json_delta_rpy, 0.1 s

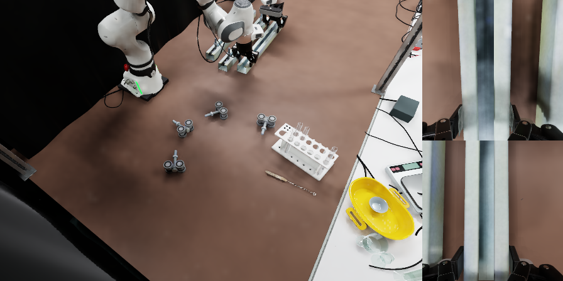R 354 -156 30, -1 19 -98, 100 2 -1, 57. L 347 198 28, 0 0 -100, -100 -1 0, 57. Camera 843 -1145 870, -36 46 -81, 84 54 -7

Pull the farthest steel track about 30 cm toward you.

{"right": {"position": {"x": 0.3, "y": 0.1, "z": -0.5}, "grip": 0.37}, "left": {"position": {"x": 0.4, "y": -0.1, "z": -0.2}, "grip": 0.37}}
